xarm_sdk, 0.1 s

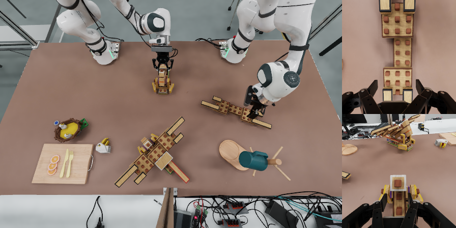R 251 -39 149, 73 -3 -69, -5 -100 0, 54. L 501 521 92, 1 1 -100, -93 37 -1, 89. Camera 827 28 939, -34 -2 -94, 0 100 -2
right.set_servo_cartesian([251.0, -38.7, 149.4, -179.7, -46.6, -3.0])
right.set_gripper_position(513)
left.set_servo_cartesian([500.5, 520.7, 92.2, -179.6, 0.8, -111.5])
left.set_gripper_position(847)

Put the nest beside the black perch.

right.set_servo_cartesian([228.1, -42.6, 176.7, -179.9, -47.2, -3.4])
right.set_gripper_position(509)
left.set_servo_cartesian([500.7, 520.7, 92.2, -179.6, 0.7, -111.5])
left.set_gripper_position(850)
